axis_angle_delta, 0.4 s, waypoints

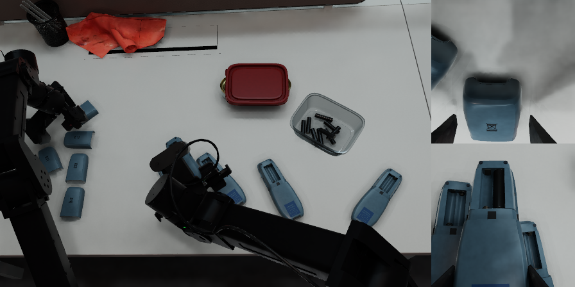R 320 135 77, 68 20 -70, 49 -84 24, 52. L 514 441 21, 24 -24 -94, 71 71 0, 55. Camera 13 8 882, 43 9 -90, 5 -100 -8

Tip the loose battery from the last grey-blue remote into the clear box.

right position: -3.6 10.9 -2.4; rotation: 1.00 -0.02 0.07 16.0; gripper: 1.2
left position: 0.0 0.0 0.0; rotation: 0.58 -0.70 -0.43 0.1; gripper: 5.5
